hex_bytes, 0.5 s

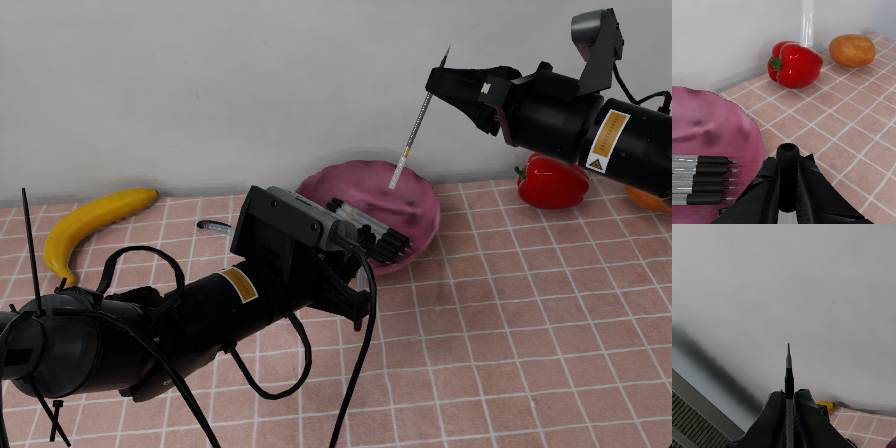R 79 274 440, -78 0 63, 48 64 60, 4. L -5 398 366, 70 28 65, 70 -13 -70, 8. Camera 557, -5 71 70, 100 7 0

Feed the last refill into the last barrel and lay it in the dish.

7717FD7FF800800800FFF82082385A7A785D85DFFF
